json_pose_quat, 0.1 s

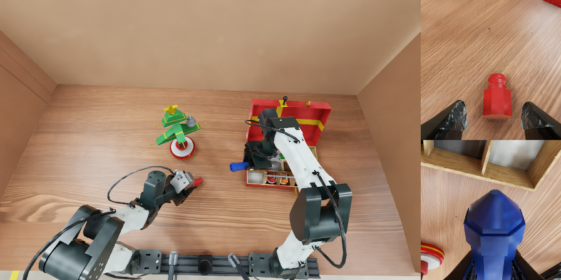R 327 -142 123, -13 36 -92, -97 -24 4, 27. L 272 68 48, 49 -66 -56, -80 -60 0, 39. Camera 54 -19 862, 45 2 -89, 3 -100 -1
{"right": {"position": [0.327, -0.142, 0.123], "rotation": [0.105, -0.771, 0.607, 0.164], "gripper": 0.027}, "left": {"position": [0.272, 0.068, 0.048], "rotation": [0.209, 0.790, -0.397, 0.418], "gripper": 0.039}}

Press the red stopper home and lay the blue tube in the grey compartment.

{"right": {"position": [0.327, -0.142, 0.134], "rotation": [0.111, -0.775, 0.606, 0.140], "gripper": 0.000}, "left": {"position": [0.265, 0.071, 0.042], "rotation": [0.207, 0.792, -0.401, 0.410], "gripper": 0.040}}
